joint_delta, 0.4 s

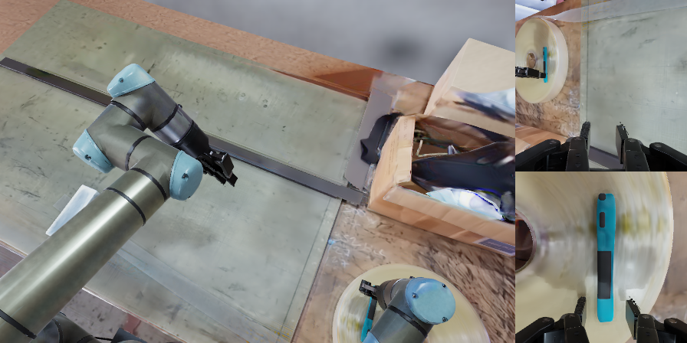R joints 72 -91 136 -143 -88 -18, 430 -262 66, 14 0 -99, 0 100 0, 45. L joints 85 -89 104 -109 -126 -5, 496 198 278, -1 -58 -81, 3 81 -58, 30. Camera 220 -4 952, 42 19 -89, 40 -92 0

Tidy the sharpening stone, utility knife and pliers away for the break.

R500410424663500500499
